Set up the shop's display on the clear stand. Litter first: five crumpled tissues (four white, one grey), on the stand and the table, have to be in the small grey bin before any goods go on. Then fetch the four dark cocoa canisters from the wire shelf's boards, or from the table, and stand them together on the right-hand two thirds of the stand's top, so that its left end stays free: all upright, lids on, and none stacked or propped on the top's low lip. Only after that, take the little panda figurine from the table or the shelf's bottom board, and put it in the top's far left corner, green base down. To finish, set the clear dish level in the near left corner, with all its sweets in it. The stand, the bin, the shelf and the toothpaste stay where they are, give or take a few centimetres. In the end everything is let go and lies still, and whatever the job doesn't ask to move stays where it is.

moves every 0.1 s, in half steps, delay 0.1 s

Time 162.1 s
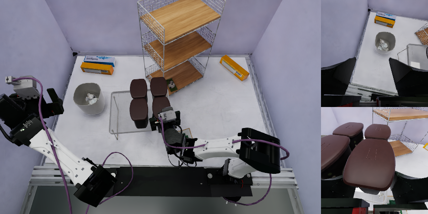C561 R493686351473504596596496527074 L384655346484542589599500517089

R498520499
R500520500
R500520500
R500520500
R500520500496500499514
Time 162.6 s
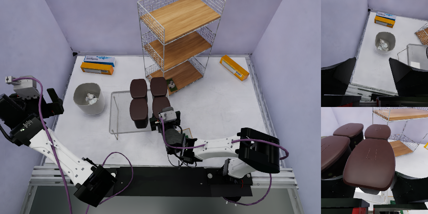C561 R493686351473504596596498527074 L384655346484542589599500517089

R500518500495500496513
R501518498496500495512
R503516500498500493500
R504516498497500490500
R504512498499500492500
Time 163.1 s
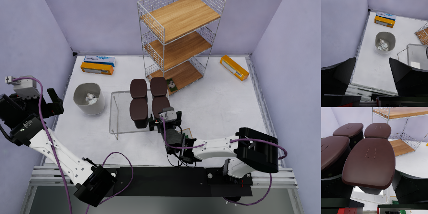C561 R493687351474504596596501526086 L384655346484542589599500517089

R503508500498500493500
R503504500
hold
hold
R500494500
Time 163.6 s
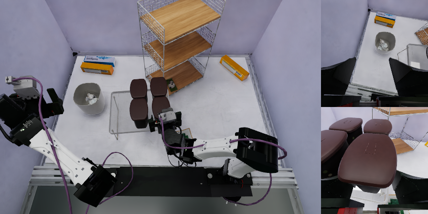C561 R493689351474506596596497526086 L384655346484542589599500517089

R499492502
R499492502
R499492502
R499492502
R498492499
R498492499
R498492499
R498492499
R498492499
R501490488
R505488476
R508486459
R515492446
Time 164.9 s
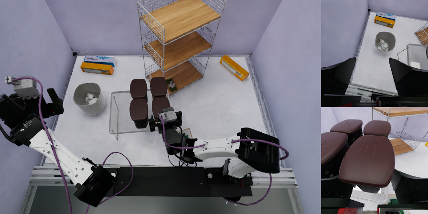C561 R493687350473506596596499527086 L384655346484542589599500517089

R523498435499504494500
R534506431499506492500
R537494440500506490491
R536482452502506491491
R535452466503504492493
